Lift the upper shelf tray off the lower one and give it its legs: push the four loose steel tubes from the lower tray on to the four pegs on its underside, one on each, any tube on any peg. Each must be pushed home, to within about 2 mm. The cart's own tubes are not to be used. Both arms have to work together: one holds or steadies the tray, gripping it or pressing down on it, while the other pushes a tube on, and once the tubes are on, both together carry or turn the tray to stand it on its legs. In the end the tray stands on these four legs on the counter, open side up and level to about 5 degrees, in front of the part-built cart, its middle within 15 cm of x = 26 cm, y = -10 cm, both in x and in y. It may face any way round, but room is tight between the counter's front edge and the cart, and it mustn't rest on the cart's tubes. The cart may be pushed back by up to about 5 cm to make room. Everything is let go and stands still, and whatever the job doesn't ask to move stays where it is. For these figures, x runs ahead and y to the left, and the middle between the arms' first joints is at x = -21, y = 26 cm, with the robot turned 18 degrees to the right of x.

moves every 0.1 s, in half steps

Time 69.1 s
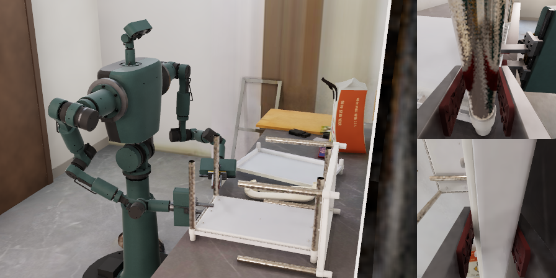C520 R507721658599500487500600500021e372685675 L509710681491531405400500509021e476699812

L500498500
L500490500
L501494502
hold
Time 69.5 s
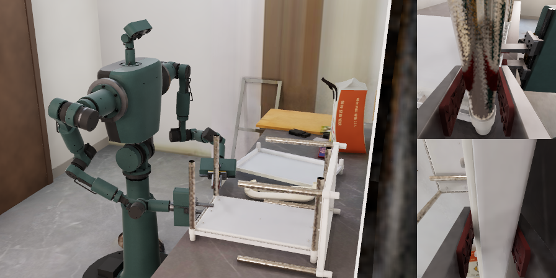C520 R507721658599500487500600500021e372685675 L509710681492532406400500509021e476699811

hold
hold
hold
L500500500500500500535
L500500500500500500535
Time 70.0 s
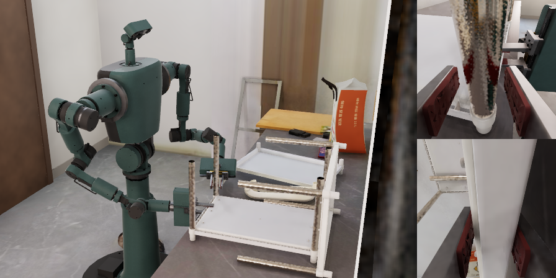C520 R507721658599500487500600500021e372685675 L509710681492532406400500509042e476699811

L500500500500500500522
hold
hold
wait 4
L502496512
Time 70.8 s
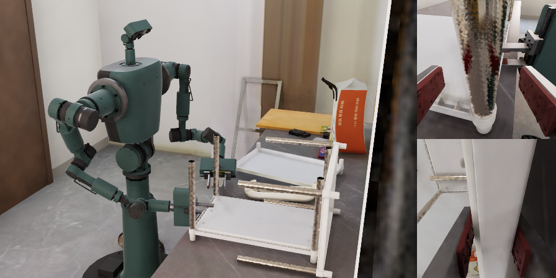C520 R507721658599500487500600500021e372685675 L509710682492532406400500509055e476699812

L502490523
L504484545
L504478564
R489500504 L521474571497498499500
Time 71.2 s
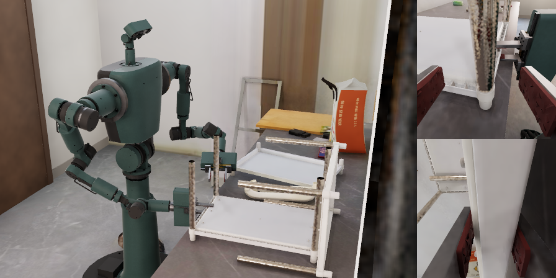C520 R507721658599500487500600500021e371684675 L511706692492532405400501509055e477699820

R476500509 L535472568493496498500
R452498515 L559472547486494497500
R433496520501498502490 L575472526480490497500
R420500525 L586472509477488496500
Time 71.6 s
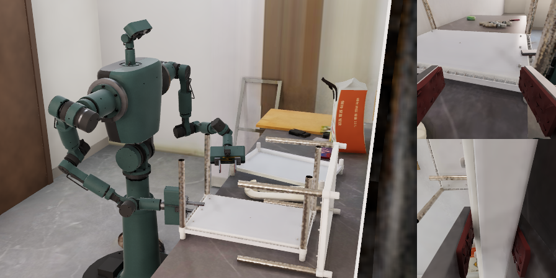C520 R495721661599501487499600500021e364680678 L523700701498520402400504503055e480696829

R414504527 L587478498477488496500
R412510528499498498490 L588476490477488496500
R412516528499498496490e455474499 L586476486477488496500
R411522530498500494490 L582476474477490496500
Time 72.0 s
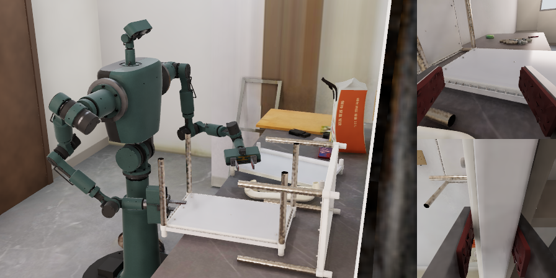C520 R477723667599499489501600499021e354673679 L542697699507505400401509493055e485696822

R410524528498500494490 L576476462477490496500
R418524526498500494490 L553478447485494499500
R423524523498500494490 L532486435492498501500
R440524517498500494490 L517490441
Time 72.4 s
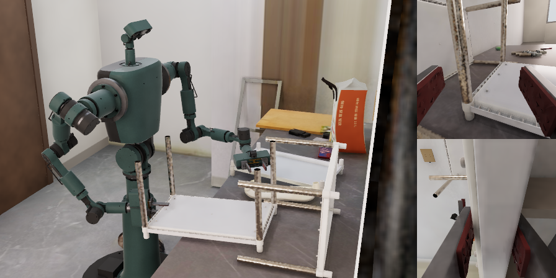C520 R460728673599494489506600498021e350671679 L552694688511495401401509489055e488695807

R454526513498500494490 L508492450
R473522508498500494490 L503494467
R487518505499500496490e508522480 L501498480
R496510501 L501500491
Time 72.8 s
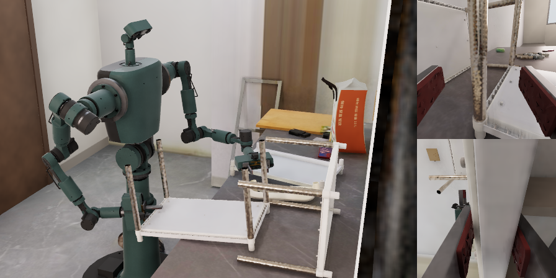C520 R455732674599490489510599496021e351674676 L553693682511495401401509489055e489694802

hold
hold
hold
R500500500500500500536 L504498488
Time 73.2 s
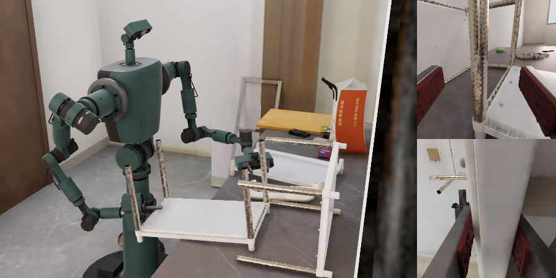C520 R455732674599490489510599496025e351675676 L553693681511495401401509489055e490693800

R500500500500500500536 L506500475
R500500500500500500528 L509500454502498499500
R500498500499500498509 L512500440
R480500503 L511496441
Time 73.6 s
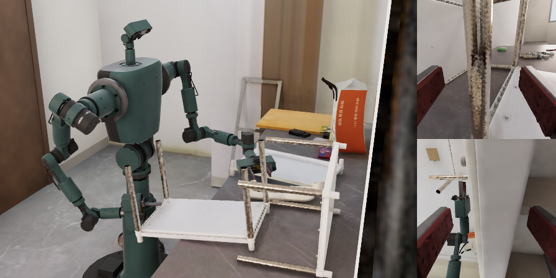C520 R454732674599490489510599496056e350674675 L554694671511496401401510488055e492691793

R459504504 L509496448
R429500487489502504500 L508496463499500498460
R406492468475502507500 L505496479499500498460
R410474433449502512500 L503498490500500500460
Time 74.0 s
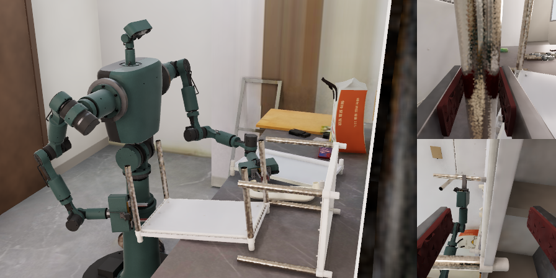C520 R439731669599492489506598481056e343669674 L556693665512496401401511488022e494688786

R422458403431502514500 L501500497500500500477
R433452390424502515500 L500500500500500500480
R438450388423502515500 L500498500500500500480
R448448387418502515500e447454470 L500500500500500500480
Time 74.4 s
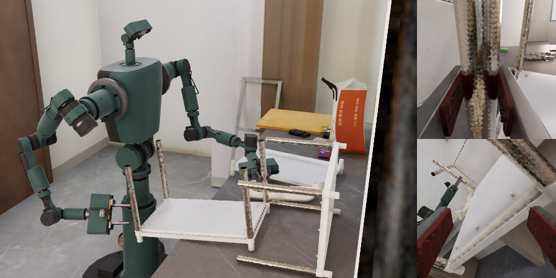C520 R426721646600497491496572430056e330658671 L556693665511496401401511488021e494688786

R459448387413500512500e454464466
R483450395409496507500
R503454403408494506500
R520456410408490504500
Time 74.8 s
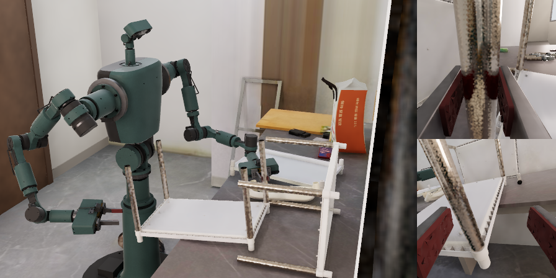C520 R423711624600497496496511401056e324656664 L556693665511496401401511488021e494688786

R529458415409488501500
R537460421408486499500
R541462426408486497500e496538429
R551466435408486493500e507548425
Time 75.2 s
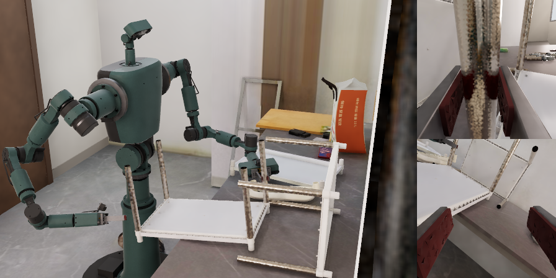C520 R431703607600497508505444417056e325665652 L556693665511496401401511488021e494688786

R561470444410486488500
R574474458411484483500
R582476468412482479500
R588478472411480477500
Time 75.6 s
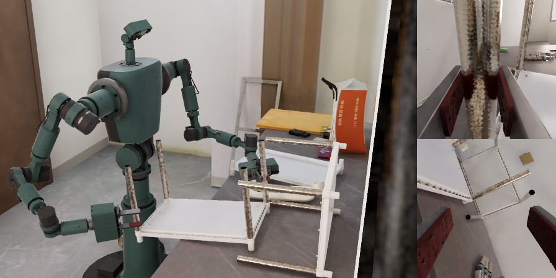C520 R447697599597495523501404472056e334679637 L556693665511496401401511488021e494688786

R589480474413480478500e564558407
R595482474414480474500e575554403
R599484475415480471500
R613486476419480463500
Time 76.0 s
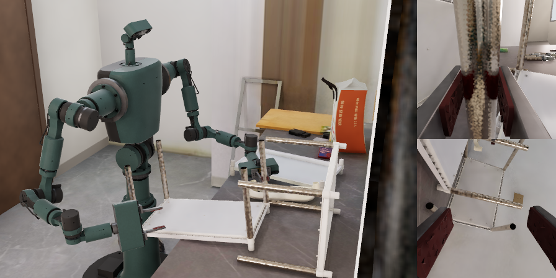C520 R467694593592496540481408535056e352690618 L556693665511496401401511488021e494688786

R622490477420478456500
R630494478427476450500
R634496477432476448500
R637496478434476447500
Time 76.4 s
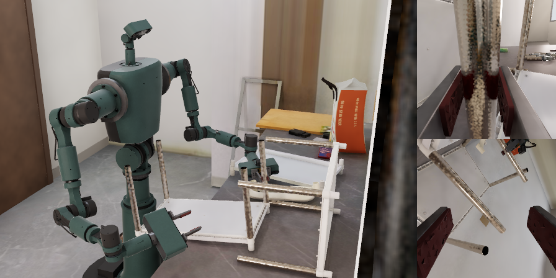C520 R495694589580491559444453569056e387695601 L556693665511496401401511488021e494688786

R637494478434476447500
R627494488441476453500
R619494493449480459500
R591494512467488474500
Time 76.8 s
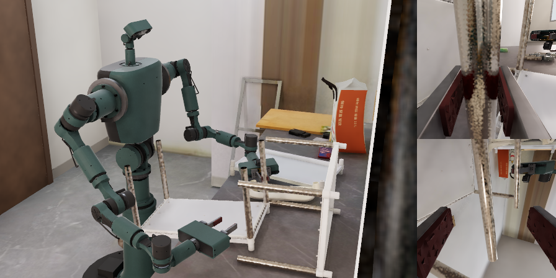C520 R520694588568495573427504568056e420682586 L556693665511496401401511488021e494688786

R566490529485494488500
R538496529494496496500
R521498522
R510500511
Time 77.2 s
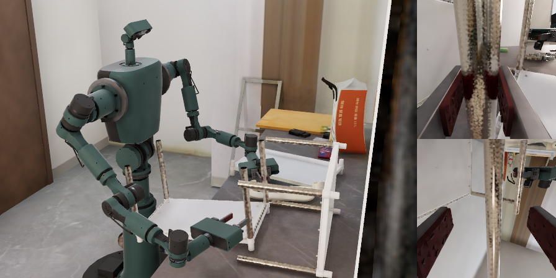C520 R528693593566496575425510566056e428678586 L556693665511496401401511488021e494688786

R503500503
hold
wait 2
R507500508
R515500518
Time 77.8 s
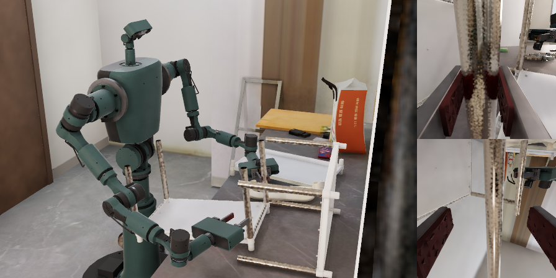C520 R529694594566496575425510566056e429678587 L556693665511496401401511488021e494688786

R526498531
R533498539
R531498540
R527498535
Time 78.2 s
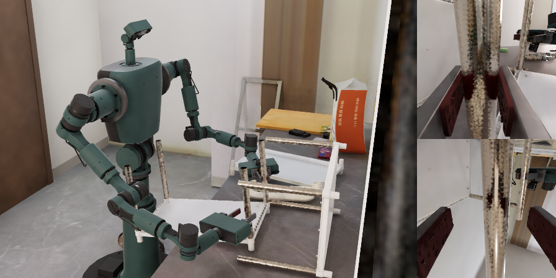C520 R535693601566496575425510566056e432679591 L556693665511496401401511488021e494688786

R519498523500502500479
R514498514500502500479
R505500509500500500460
R501500502500500500465
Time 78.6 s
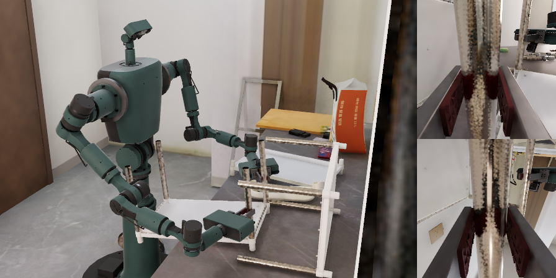C520 R537693604566496575426510566021e433679593 L556693665512496401401511488021e494688786

R500500500500500500480
R500500500500500500480
R500500500500500500480
hold
R502496499503500509490 L502496499503500509490
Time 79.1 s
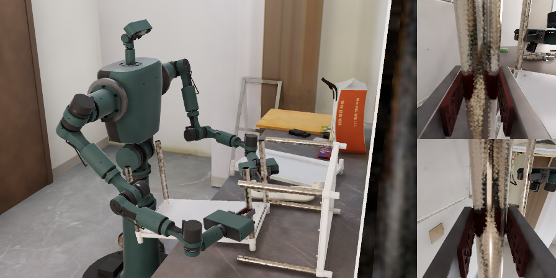C520 R537693604566497575426509566021e433679593 L556693665512497401401510488021e495687787

R504492499506500517490 L502492499506500517490
R504486499512500532490 L500486500510500533490
R502480499514500546490 L500482500514500544490
R494482502517500553490 L495482504516500550490
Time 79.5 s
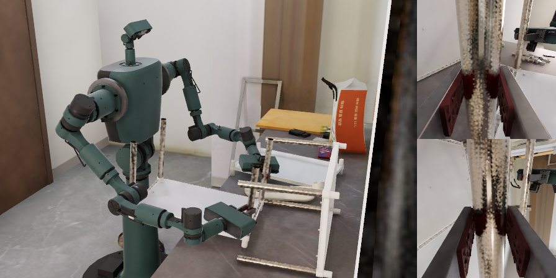C520 R538690604565509575426484566021e431680592 L556691665511509401402484488021e500686792

R489486504518500555490 L487484505517500553490
R477488506519500557490 L476488509518500555490
R467490510519500557490 L466490512518500555490
R446492515519500557490 L445490518518500555490
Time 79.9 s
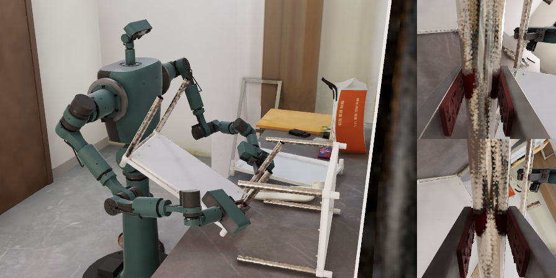C520 R532688606558525578441447561021e428679589 L550688667504525403417447483021e504685796

R429494521517500558490 L427492522518500555490
R418498526517500558490 L413496525518500555490
R410498526519500557490 L408496527518500555490
R402498529519500557490 L400496530517500558490
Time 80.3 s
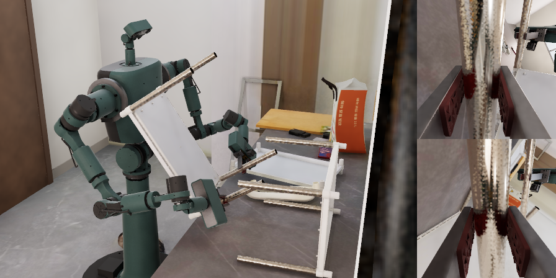C520 R514688612544537582470420552021e419681586 L531687673490537408446420474021e499688796

R396498531517500558490e442506476 L395496532517500558490
R393500532517500558490e438506476 L391496533516500556490
R391500533519500557490 L389496534516500556490
R406500530519500557490 L406498528517500558490
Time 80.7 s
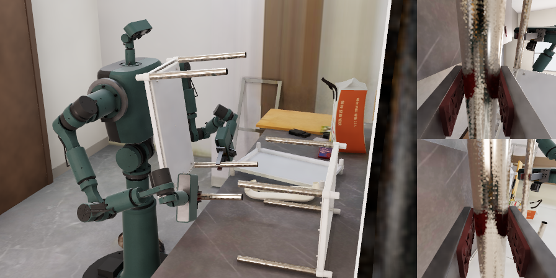C520 R491688619527541587508409540021e408683582 L509687680474541413483409462021e491693795

R423500523517500558490 L421498522517500558490
R448498515517502558490 L446496515519502557490
R469498509519502557490 L467494510516502556490
R481500505519500557490 L479492506516500556490
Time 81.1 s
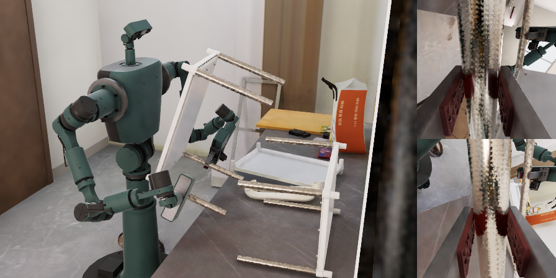C520 R481688622511537592548417528021e407681580 L498687683456537418523416450021e488693792

R482500504518500555490 L482494504516500556490
R491500503518500555490 L490494502516500556490
R494500502518500555490 L494496500516500556490
R498502501518500555490e529482492 L497498499516502556490
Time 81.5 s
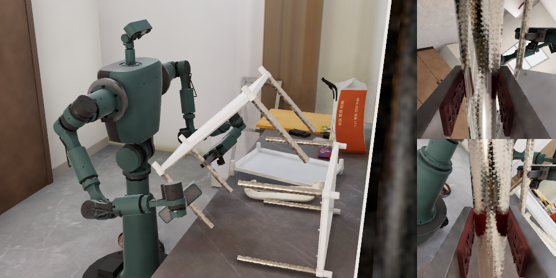C520 R478688622498526597579441518021e413679579 L496686683443526422555442440021e488692788

R501502502518498555490e530482495 L500500500516502556490
R508504497518498555490 L509500497515500554490
R513506495518500555490 L515502495513500555490
R523508494514500546490 L524506491510500545490
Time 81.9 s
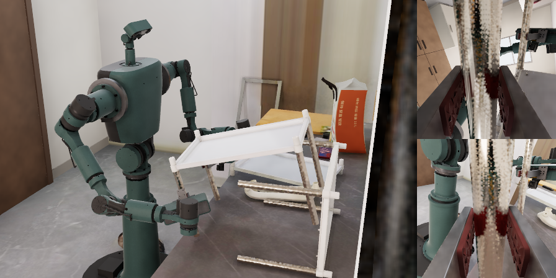C520 R480690622490511599597477512021e422675580 L499688683436510424573477435021e490689784

R531510493513500536490 L533508490508500535490
R525506493508500523490 L527504492506500521490
R518502496504500511490 L517500494502500512490
R510506498503500508490 L509504497498502507490
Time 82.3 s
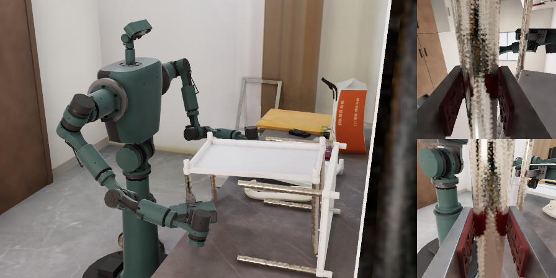C520 R485691621489504599599493511021e431671582 L503690681434503425575493434021e494686782

R506510498503500508490 L506508498500502506490
R502510499504500505490 L504508499500500506490
R500508500503500503490 L502506499499500504490
R500508500501500504490 L500506500499500503490
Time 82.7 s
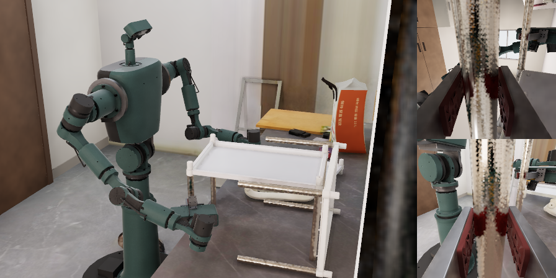C520 R486692621489500599599497511021e434669583 L504691681434501425575497434021e495685781

R500506500 L500504500499500504490
hold
hold
hold
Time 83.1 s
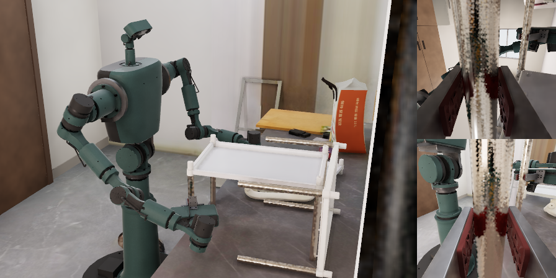C520 R486692621489500599599498511021e435669583 L504692681434499425575498434021e495685781

hold
R500502500500498500540 L500500500500500500540
R500502500500498500540 L500500500500500500540
R500502500500500500540 L500500500500500500540
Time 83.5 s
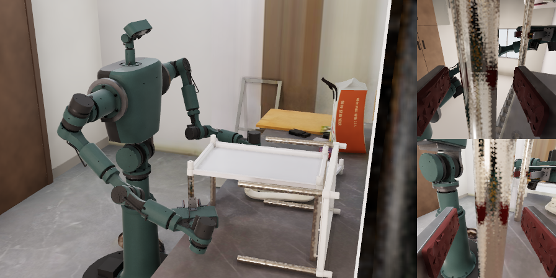C520 R486693620489500599599498511056e435668583 L504691681434499425575498434056e495685781

R500500500500500500522 L500500500499500498522
hold
hold
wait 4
R495500487500504500500 L504498511501496502500
